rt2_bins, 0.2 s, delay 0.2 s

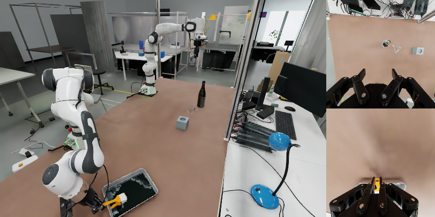R 464 -848 42, 18 29 -94, -85 52 0, 19. L 546 518 509, 1 -4 -100, 6 -100 4, 87. Camera 929 -1121 858, -36 79 -50, 91 42 0

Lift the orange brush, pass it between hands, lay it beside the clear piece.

0 128 132 147 128 128 128 255 128 128 128 128 128 128 1
